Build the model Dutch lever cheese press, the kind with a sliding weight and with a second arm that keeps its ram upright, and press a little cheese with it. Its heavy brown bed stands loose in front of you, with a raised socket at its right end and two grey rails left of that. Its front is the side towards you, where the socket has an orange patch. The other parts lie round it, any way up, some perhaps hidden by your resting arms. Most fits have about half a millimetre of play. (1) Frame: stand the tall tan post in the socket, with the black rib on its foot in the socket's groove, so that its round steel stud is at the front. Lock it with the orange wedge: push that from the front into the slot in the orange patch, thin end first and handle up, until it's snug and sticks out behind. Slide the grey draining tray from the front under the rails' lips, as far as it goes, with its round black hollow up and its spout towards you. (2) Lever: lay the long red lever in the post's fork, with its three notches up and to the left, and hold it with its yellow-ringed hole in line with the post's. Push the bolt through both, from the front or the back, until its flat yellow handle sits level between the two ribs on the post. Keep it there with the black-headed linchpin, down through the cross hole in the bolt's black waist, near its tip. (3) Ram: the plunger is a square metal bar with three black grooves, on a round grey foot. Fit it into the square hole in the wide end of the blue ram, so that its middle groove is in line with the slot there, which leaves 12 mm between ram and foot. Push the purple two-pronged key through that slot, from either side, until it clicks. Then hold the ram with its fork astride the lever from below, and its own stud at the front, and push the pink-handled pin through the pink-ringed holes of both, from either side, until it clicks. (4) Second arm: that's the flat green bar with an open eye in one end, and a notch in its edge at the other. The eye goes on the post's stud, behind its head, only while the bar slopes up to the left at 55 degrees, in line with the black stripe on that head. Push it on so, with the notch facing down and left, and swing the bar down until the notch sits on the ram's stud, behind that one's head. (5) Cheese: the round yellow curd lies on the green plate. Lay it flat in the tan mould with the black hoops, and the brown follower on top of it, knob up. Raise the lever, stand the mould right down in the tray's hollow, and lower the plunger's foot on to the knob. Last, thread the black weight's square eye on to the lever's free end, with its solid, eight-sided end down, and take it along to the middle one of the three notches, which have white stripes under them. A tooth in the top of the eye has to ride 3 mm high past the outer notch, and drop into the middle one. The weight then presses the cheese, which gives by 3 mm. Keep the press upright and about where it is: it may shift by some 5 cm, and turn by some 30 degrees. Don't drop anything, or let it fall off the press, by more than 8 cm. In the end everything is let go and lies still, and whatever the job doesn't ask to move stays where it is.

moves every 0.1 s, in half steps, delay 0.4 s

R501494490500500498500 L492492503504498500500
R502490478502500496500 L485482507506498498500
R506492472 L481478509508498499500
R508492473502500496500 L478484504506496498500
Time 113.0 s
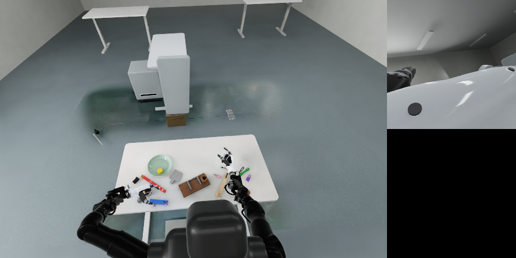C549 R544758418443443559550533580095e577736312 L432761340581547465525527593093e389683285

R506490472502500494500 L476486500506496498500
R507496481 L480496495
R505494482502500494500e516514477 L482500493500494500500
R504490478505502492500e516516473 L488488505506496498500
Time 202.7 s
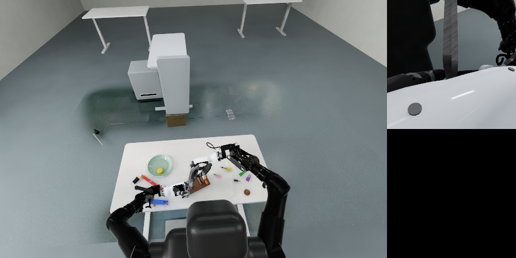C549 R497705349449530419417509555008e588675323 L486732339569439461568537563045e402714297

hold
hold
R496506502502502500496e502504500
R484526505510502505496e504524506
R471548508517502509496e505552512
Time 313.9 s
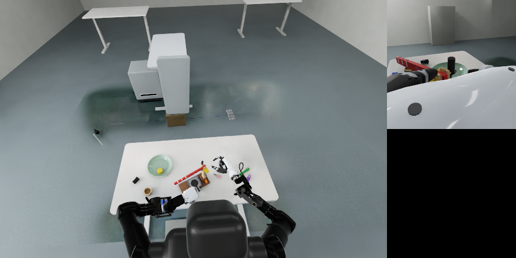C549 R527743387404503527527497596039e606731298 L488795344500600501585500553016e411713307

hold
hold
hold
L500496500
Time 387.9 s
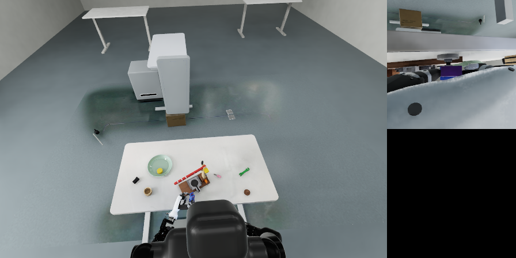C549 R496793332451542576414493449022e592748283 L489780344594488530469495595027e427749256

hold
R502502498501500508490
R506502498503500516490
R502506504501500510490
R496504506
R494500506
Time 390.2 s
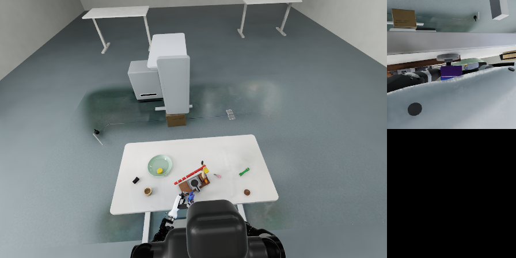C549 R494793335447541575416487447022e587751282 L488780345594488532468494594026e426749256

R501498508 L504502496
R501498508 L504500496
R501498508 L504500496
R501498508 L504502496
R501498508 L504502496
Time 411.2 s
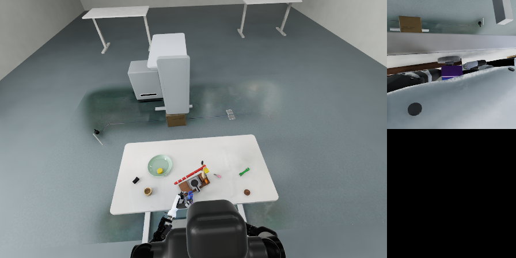C549 R493794336451546575414488451022e588750284 L486781346593478530470503595026e428750259

L500506496
L500506498
L502506498
L502506498
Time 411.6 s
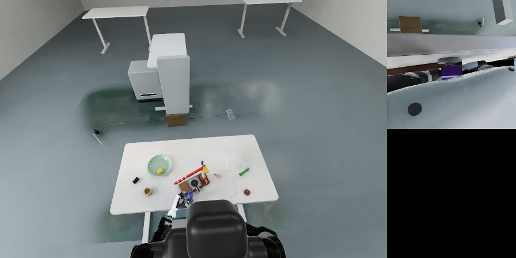C549 R493794336451546575414488451022e588750284 L486781346593478530470503595026e428750259

L500506498
L500506496
L500506496
L500506498
L502506498
L502506496
R500500498 L500506496
L498506496
R500500496 L496506496
R500498496 L496506496
R500498496 L494506494
R500498496 L494506496
R500498496 L494506496
R500498496 L492506495
L492506497
L494506498
L494506500
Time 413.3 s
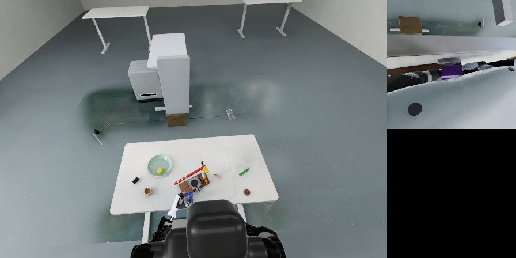C549 R493794335452546574414489451023e588750284 L486781346593477529471503596026e427750259

L494506500
L494504500
L492506499
L492506499
L494506500
L494506500
L494506500
L494506500
L492504499
L494506500
R500498498504502498490 L496504500
R500496498506502494490 L498502502
R500494496506500494490 L500498502496498500490
R500490494506500494490 L502492502
R498492496 L498494500
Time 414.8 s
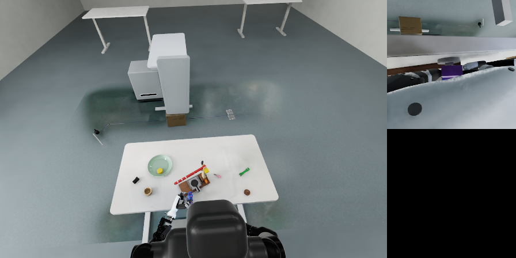C549 R493794335452546575414489451023e589750284 L486781345593477529471504596026e427750258

R496496496 L496498502
R494498498 L496500502
R494500502 L496500502
R494500502 L496502502
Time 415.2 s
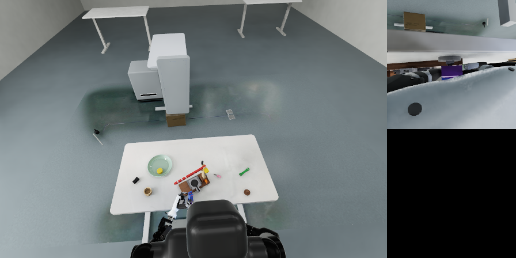C549 R493793334455545577413495451023e590750283 L487780345593478529471506596026e427749257

R494498504
R494496506
R494496506
R493496508
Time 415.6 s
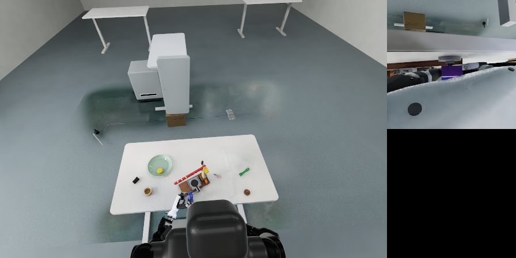C549 R493793334454545577413495451023e590750283 L486781345593478530471506596026e427749257

R493498508
R496498506
R496496504
R498496504
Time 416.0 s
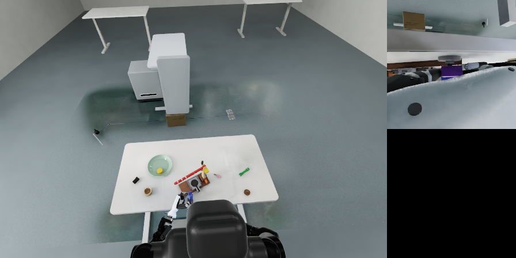C549 R493793335454545577413495451023e590750283 L486781345593478530471506595026e427749257

R498498504
R498498502
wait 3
R498498506
R495498508
R495498510
R495498512 L504500498
R495498512 L504500498
R495498512502500500490 L504500496
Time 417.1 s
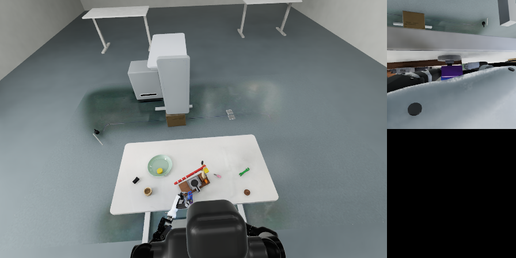C549 R492793336454545577413495451023e589750284 L486781346593478530470505595026e427749257

R497498508 L506500496
R500498506 L508500495
R502498504 L508500495
R502498504 L508500495
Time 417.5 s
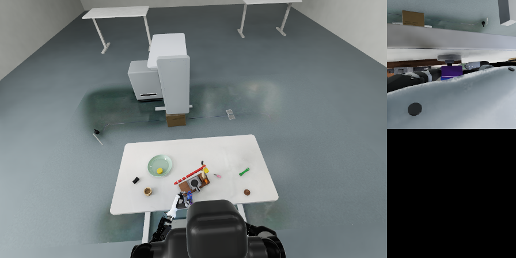C549 R491793337454544577413495451023e588750285 L485781346593478531469505595026e427749258

R502498504 L508500495
R502500504 L508500495
L506500494
L506502494
L508502495
L506502494
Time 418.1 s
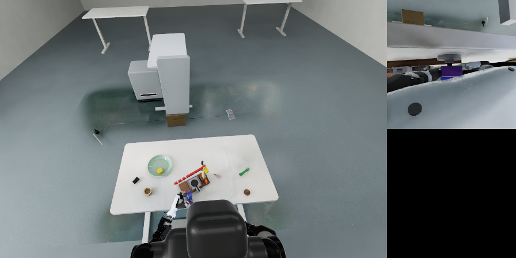C549 R490793338454544577413495450023e587750285 L485780346593478531469505595026e427749258

L506500494
L506500496
L506500496
R500498504 L506500496
R500496504 L506498496
R500496506 L506498496
R498494506 L504496496
R498494506 L504496494
R498492506 L506496494
R500496506 L506500494
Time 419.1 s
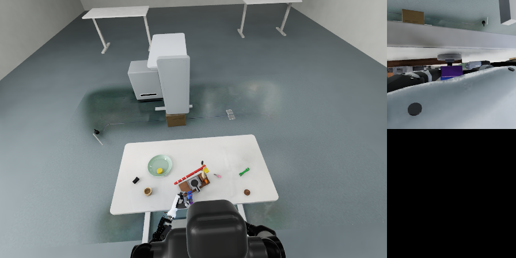C549 R490793338454544577413496451023e587750286 L485781346593478531470505595026e426749257

R500498506 L506500494
R498500506 L504502494
R498502506 L504502494
R498500506 L506500494
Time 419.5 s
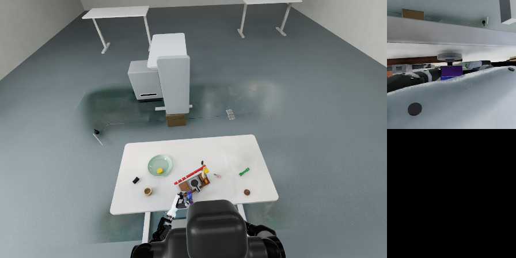C549 R490792339454544577413496451023e587750286 L485780346593478531470505595026e426749257

R500500506 L506500494
R500500506 L506500494
R500498506 L506500494
R500498506 L506500494
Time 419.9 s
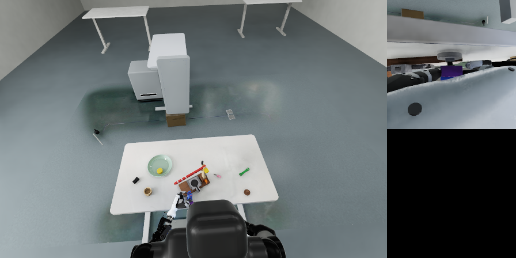C549 R490792340454544577413495451023e586750286 L485780346593478531469505595026e426749257

R500498506 L506500496
R500498506 L504500496
R498498504 L504500496
R498500504 L502502498
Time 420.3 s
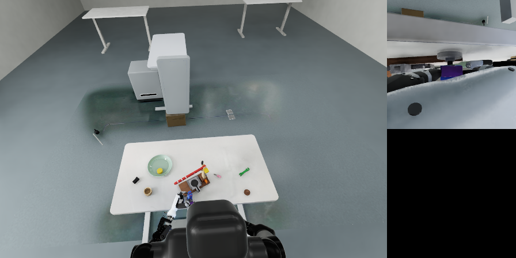C549 R489792340454544577413496451023e586750287 L485780346593478531470505595026e426749257

R498500504
hold
R500498504e501496510 L504498498
Re501496510 L504498498
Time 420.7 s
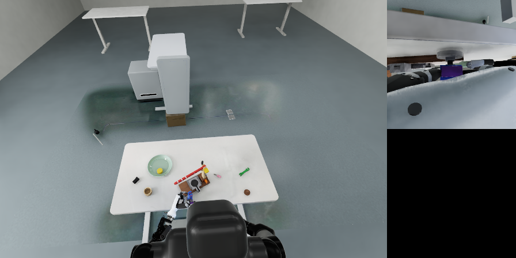C549 R489792341454544577413496451023e586750287 L486780346593478530470505595026e426749257

R502498504 L504498498
L504498498
L504498498
L504500498
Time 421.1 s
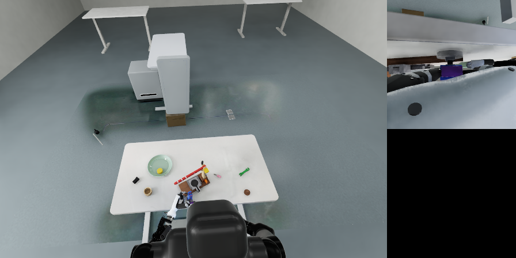C549 R489792341454544577413495451023e586750288 L485780346593478531470505595026e426749257

L504500498
L504500498
L504500498
L504498498
L504498498
L504500498
R500498506 L504500498
R497498508 L504498498
R502498502 L504498498
R504498494 L504498496
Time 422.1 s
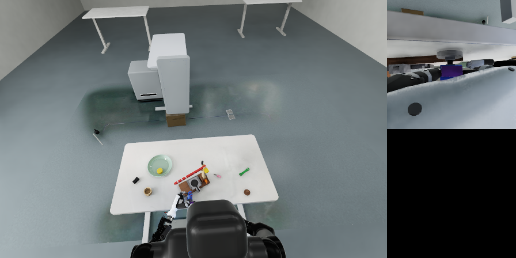C549 R489792341454544577413496450023e586749289 L485780346593478531470505595026e426749257

R504500494500500500514 L504500496
R502502496 L504502496
R502502498500500500496
R502504496500500500491
R501508490 L496494506
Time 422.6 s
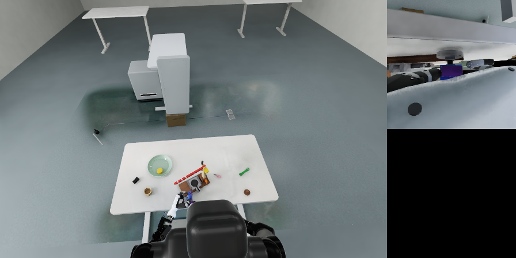C549 R489792341454544577413496451023e586749289 L486780346593478531470505595026e426749257

R501508492 L496496506
R500506496 L498496504
R500506496 L498496504
R500504496498500498509 L498496504
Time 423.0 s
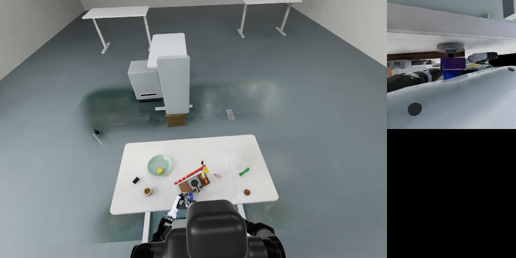C549 R489791342454542578413495451022e586749289 L487781345593478529471506596026e426749257

R500504496498500498509 L498496502
R502504498
hold
hold
hold
